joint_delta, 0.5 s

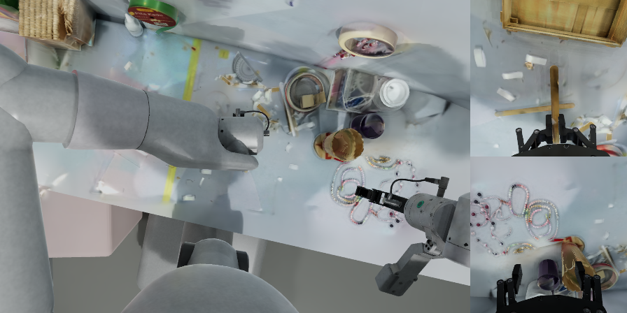R joints 141 83 -148 -133 -7 -39 79, 245 -285 195, -2 -1 -100, 7 100 -2, 70. L joints -90 13 122 -99 81 -51 -12, 313 0 47, 3 -10 -99, 98 21 0, 8. Camera 300 60 848, -5 -8 -100, 20 -98 6

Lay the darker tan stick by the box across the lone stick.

R500500500500500500500501 L507418528538624459619498
